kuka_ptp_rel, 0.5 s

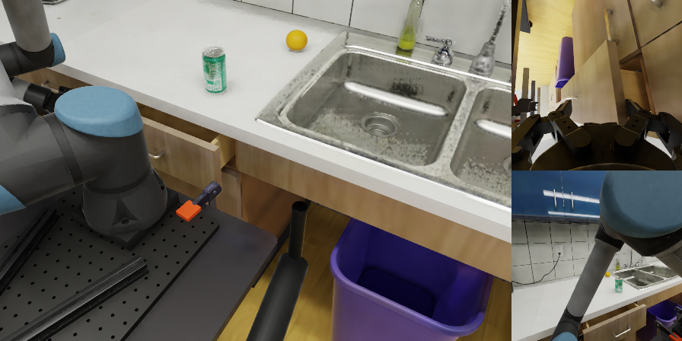R joints -115 -40 103 -104 -139 -28, 240 386 -89, 48 -77 -43, 87 49 9, 85. Camera -345 -482 586, 63 37 -68, 51 -86 0

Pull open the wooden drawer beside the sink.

PTP_REL {A1 2.69, A2 -0.44, A3 0.50, A4 1.77, A5 2.10, A6 2.49}
GRIP(84.9)
